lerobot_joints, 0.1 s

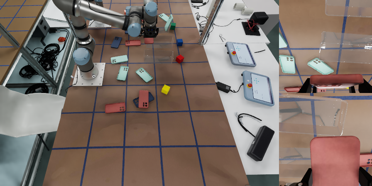R joints 89 -87 107 -111 -70 89, 501 -157 212, 0 35 -94, -100 -1 0, 73. L joints -110 -106 -98 -53 58 -114, 500 -101 236, 1 -57 -82, 100 1 0, 76. Camera 431 -1136 1006, -1 50 -87, 100 -1 -1
{"right_j1.pos": 89.1, "right_j2.pos": -86.7, "right_j3.pos": 107.0, "right_j4.pos": -111.1, "right_j5.pos": -70.2, "right_j6.pos": 88.7, "right_grip.pos": 82, "left_j1.pos": -109.9, "left_j2.pos": -106.0, "left_j3.pos": -97.6, "left_j4.pos": -52.5, "left_j5.pos": 57.7, "left_j6.pos": -114.4, "left_grip.pos": 86}

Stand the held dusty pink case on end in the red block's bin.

{"right_j1.pos": 89.2, "right_j2.pos": -86.7, "right_j3.pos": 106.9, "right_j4.pos": -111.0, "right_j5.pos": -70.2, "right_j6.pos": 88.8, "right_grip.pos": 100, "left_j1.pos": -110.0, "left_j2.pos": -106.3, "left_j3.pos": -97.7, "left_j4.pos": -52.3, "left_j5.pos": 57.6, "left_j6.pos": -114.4, "left_grip.pos": 57}
